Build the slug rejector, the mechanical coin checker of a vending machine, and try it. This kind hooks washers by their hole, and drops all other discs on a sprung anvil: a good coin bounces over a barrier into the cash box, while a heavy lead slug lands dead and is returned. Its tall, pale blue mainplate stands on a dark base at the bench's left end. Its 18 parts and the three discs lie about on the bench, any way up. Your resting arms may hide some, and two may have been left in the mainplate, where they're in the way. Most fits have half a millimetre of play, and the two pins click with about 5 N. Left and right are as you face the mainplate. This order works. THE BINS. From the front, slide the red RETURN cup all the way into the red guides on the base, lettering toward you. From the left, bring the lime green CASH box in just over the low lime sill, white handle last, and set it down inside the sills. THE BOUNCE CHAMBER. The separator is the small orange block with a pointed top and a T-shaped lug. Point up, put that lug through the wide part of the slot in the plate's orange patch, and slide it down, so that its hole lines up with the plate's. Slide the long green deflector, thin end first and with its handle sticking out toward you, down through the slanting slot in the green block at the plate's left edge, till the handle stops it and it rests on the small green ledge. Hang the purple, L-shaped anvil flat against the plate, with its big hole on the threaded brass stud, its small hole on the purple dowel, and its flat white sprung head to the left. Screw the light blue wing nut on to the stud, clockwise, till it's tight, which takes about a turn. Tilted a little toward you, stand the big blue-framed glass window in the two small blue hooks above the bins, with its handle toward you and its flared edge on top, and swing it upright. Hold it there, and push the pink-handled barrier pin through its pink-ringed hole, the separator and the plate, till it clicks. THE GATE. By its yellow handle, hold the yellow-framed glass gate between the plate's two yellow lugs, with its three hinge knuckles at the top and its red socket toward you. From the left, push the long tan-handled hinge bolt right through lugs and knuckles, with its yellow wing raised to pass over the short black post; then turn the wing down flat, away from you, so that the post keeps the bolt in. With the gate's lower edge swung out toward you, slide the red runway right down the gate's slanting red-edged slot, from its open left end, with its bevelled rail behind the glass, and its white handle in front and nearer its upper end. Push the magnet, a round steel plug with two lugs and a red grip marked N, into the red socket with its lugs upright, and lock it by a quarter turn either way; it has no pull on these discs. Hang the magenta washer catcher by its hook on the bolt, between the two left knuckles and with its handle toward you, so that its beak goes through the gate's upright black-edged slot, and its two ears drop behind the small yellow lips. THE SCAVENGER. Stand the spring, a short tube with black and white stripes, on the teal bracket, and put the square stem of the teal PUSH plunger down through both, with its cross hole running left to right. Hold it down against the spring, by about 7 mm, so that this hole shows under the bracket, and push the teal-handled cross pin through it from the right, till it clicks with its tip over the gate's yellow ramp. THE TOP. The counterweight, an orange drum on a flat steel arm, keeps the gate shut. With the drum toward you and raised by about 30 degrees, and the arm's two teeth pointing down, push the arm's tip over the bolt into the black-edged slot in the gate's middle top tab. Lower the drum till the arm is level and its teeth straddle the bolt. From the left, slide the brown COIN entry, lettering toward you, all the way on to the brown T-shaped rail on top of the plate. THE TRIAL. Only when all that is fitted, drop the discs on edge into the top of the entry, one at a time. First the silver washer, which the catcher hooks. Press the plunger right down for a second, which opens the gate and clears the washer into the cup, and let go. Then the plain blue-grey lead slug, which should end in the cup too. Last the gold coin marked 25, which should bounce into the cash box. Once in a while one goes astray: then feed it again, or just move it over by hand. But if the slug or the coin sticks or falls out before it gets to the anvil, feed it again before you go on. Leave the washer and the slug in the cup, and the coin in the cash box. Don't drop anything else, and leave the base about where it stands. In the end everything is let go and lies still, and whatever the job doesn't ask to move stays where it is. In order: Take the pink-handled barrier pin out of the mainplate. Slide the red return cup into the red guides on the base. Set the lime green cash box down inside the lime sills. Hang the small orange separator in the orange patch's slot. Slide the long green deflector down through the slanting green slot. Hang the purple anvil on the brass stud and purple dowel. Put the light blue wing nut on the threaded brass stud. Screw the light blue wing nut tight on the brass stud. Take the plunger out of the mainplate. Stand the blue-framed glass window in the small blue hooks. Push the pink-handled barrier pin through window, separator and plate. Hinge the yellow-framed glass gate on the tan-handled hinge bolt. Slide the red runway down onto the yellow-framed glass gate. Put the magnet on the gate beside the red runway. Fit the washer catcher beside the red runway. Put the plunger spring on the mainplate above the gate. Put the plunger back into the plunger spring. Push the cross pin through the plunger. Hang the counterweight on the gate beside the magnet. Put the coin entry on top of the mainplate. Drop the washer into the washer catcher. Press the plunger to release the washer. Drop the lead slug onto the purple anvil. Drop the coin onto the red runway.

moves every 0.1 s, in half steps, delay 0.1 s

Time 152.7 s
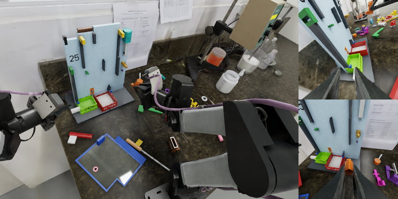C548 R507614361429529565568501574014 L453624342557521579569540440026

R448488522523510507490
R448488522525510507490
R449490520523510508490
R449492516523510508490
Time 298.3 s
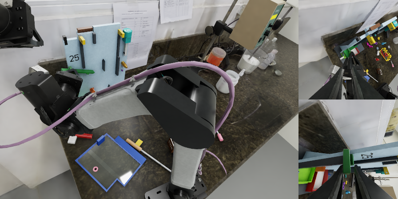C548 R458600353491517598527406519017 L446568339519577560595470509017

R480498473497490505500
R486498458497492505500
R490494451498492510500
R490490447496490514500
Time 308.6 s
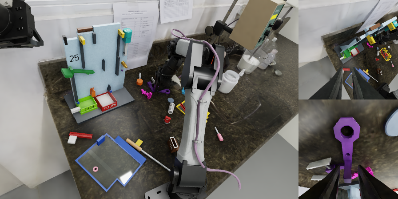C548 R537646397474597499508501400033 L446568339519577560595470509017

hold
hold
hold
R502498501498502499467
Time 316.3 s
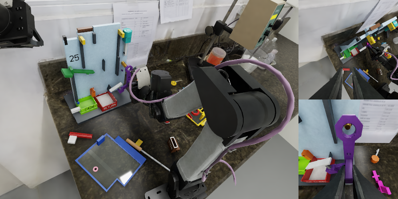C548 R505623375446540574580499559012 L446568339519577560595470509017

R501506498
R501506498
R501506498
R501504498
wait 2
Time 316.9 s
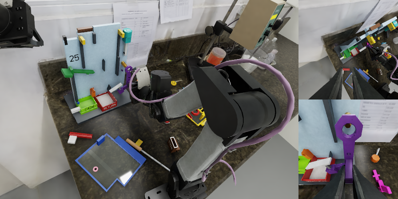C548 R505624374446541574580499559012 L446568339519577560595470509017

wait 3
R496498505
R491498509502498501490
R490498511
R494504508
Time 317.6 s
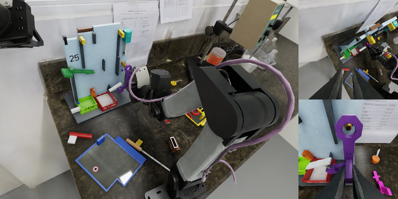C548 R504622375445539574580499560012 L446568339519577560595470509017

R496512503
R498516499
R499518497
R498516499
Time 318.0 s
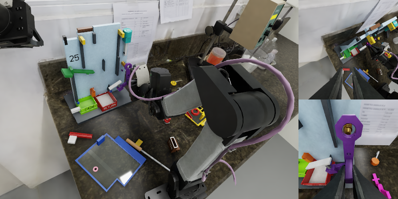C548 R504622376445539574580499560012 L446568339519577560595470509017

R498514499
R498506499
hold
hold
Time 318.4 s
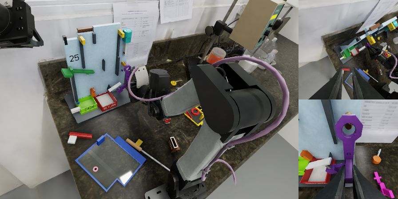C548 R503624376445541573580499560012 L446568339519577560595470509017

hold
hold
hold
hold
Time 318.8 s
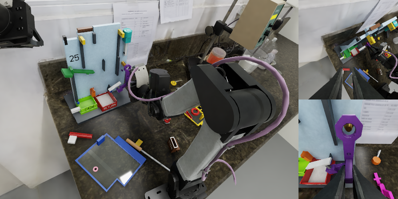C548 R503623376445540574580499560012 L446568339519577560595470509017

hold
R500502500
R496502503
R496502503
R498502504
R500498504
R500496504
R500494504
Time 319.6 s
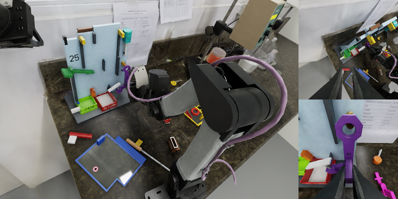C548 R503624376445541573580499560012 L446568339519577560595470509017

R500494504
R500494504
R500496504
R501498503
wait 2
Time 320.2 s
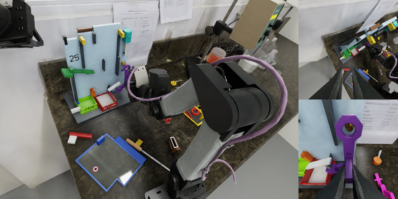C548 R503624376445540573580499560012 L446568339519577560595470509017

R500500504
R498500510
R498502508
R500504504
R502504501
R503504499
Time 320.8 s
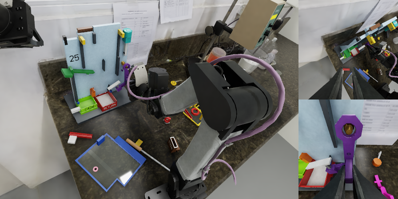C548 R502624377445540573580499560012 L446568339519577560595470509017

R503504499
R503504499
R503504499
hold
R503504499
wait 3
R501500498
R502496496
R502496496
R502496496
R502496496
R502496496
R502494496
R501492498
R501494498
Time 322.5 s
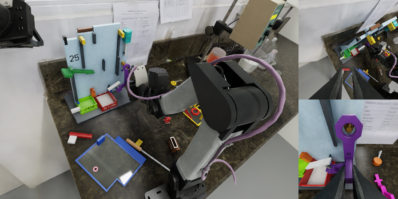C548 R502623377445540573580499560012 L446568339519577560595470509017

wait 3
R499500502
R497500505
R497500507
R497500505
R496500505
R496500505
R496500505
R496500505
R496500505
R496500505
R496500505
R496500505
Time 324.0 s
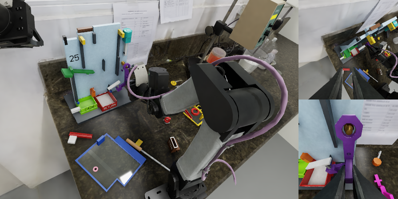C548 R502623377445540573580499560012 L446568339519577560595470509017

hold
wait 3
R500502500
hold
R500504500
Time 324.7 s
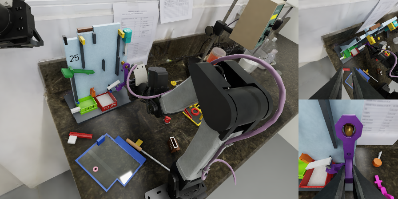C548 R502623377445540573580499560012 L446568339519577560595470509017

R500504500
R500504500
R500506500
R501504498
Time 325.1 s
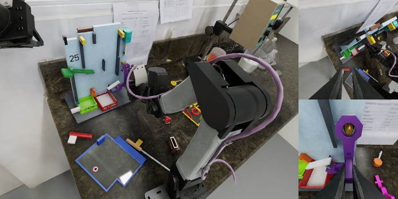C548 R502624378445540573580499560012 L446568339519577560595470509017

R501504498
R502504496
R502504496
R502504496
R502504496
R502504496
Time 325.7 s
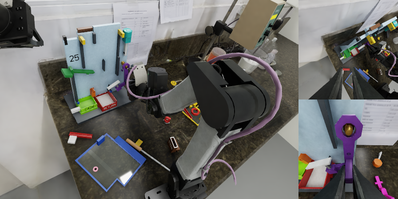C548 R502623378445539573580499560012 L446568339519577560595470509017

R502506496
R502506496
R502506496
R502506496
R501504498
hold
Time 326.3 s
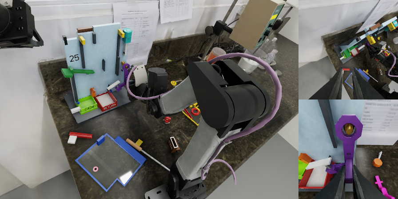C548 R502624378445539573580499560012 L446568339519577560595470509017

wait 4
R500504500
R500506500497502501490
R499506502
R499506502
R499506502
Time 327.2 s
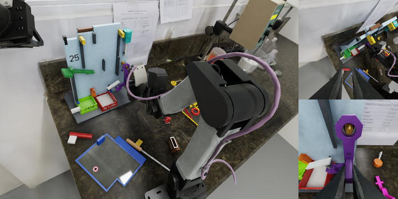C548 R502624378445539574580500560012 L446568339519577560595470509017

R499506502
R497506507505500504490
R493506510511500510490
R490506513516500512490
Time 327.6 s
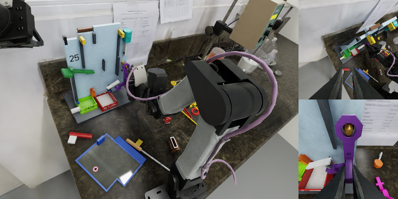C548 R501624379444536575580499560012 L446568339519577560595470509017

R490504513517500515490
R490502513511500510490
R490500513504500506490
R491500509
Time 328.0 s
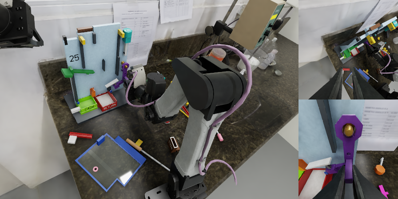C548 R500624381442526577580499560012 L446568339519577560595470509017

R490500513
R488500516
R489500515
R488500516
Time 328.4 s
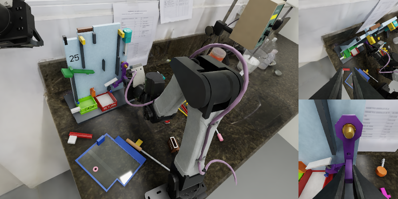C548 R498624382442526577580500560012 L446568339519577560595470509017

R488498516
R488498516
R491498514
R493498510500500500490
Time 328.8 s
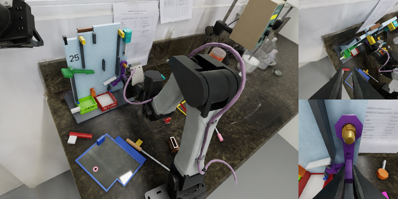C548 R497624384442526577580500560012 L446568339519577560595470509017

R494498508
R495498506
R495496506
R495496506
R497496505
R498498504
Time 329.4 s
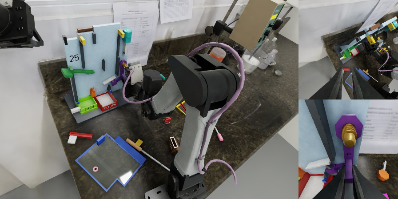C548 R497624384442526577580500560012 L446568339519577560595470509017

R498498504
hold
R498498504500500500516
R499498502500500500516
R499498502500500500513
hold
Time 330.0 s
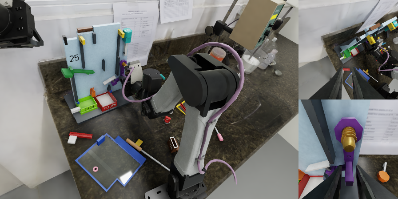C548 R496624385442526577580500560026 L446568339519577560595470509017

R502502496
R502502496
R502502496
R502502496
R503502495
R503504493
R510500483
R519492474
R527484471501502503500
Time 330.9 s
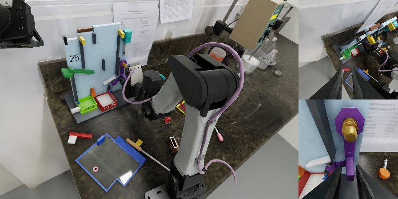C548 R498627382442530576580501560026 L446568339519577560595470509017

R531468477503504504500
R531464486502506505500
R536474490497510505500
R539488492489514504500
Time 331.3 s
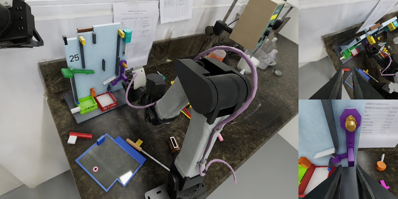C548 R501624378444529577581502558026 L446568339519577560595470509017

R543496494485516504500
R549496499480522506500
R557500500475526506500
R562502500471530506500
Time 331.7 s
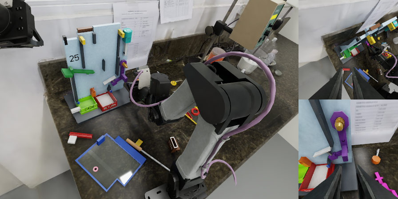C548 R506623377449535578585509552026 L446568339519577560595470509017

R567506498468534507500
R572504501465538508500
R578502503464540510500
R578496508464542512500
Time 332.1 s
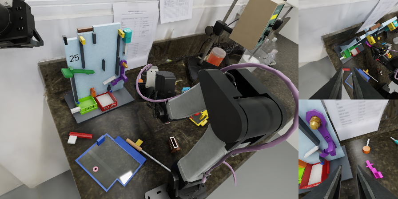C548 R516624376460546579592520535026 L446568339519577560595470509017

R577492510465542513500
R574492508464542510500
R574494508464542510500
R574496508464542510500
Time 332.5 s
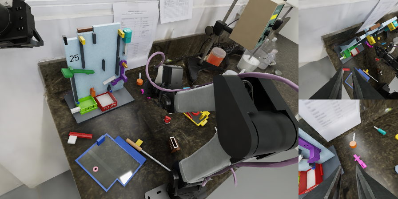C548 R526623378473557577595529512026 L446568339519577560595470509017

R574496506464544510500
R573498505466544511500
R571498504466542511500
R570504506464542510500
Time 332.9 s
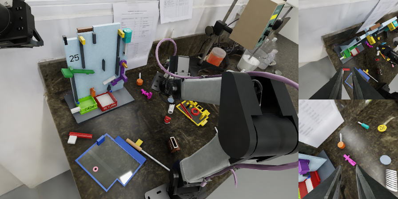C548 R537622381486569571593535485026 L446568339519577560595470509017

R570510506462542511500
R568516505460542510500
R567516503460542510500
R567516503460542510500
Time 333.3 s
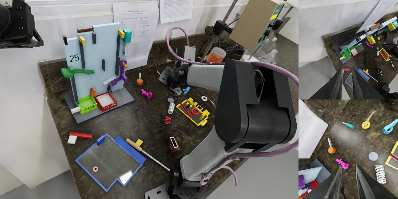C548 R546623384495580560585535461026 L446568339519577560595470509017

R565516502460542510500
R565518502460542510500
R563520498460542510500
R561520498458542509500
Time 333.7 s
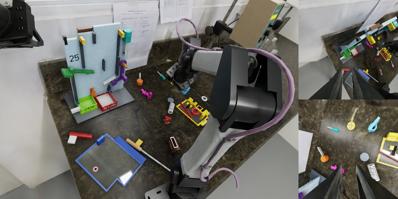C548 R553624388500588548574532441026 L446568339519577560595470509017

R561520498458542509500
R558520499458542509500
R558522494458542509500
R556524493456540510500
